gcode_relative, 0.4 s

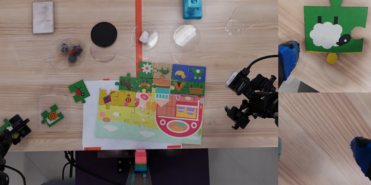R 226 -266 77, 21 23 -95, 77 -64 1, 66. L 145 382 13, 21 15 -97, 60 -80 0, 67. Camera 160 3 848, 11 0 -99, -2 -100 0

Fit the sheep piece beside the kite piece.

T1 G91 G1 X0.0 Y-0.3 Z0.0 A0.0 B0.0 C0.0 S66.0
T2 G91 G1 X-0.5 Y0.5 Z0.3 A0.1 B-0.1 C-0.4 S63.1
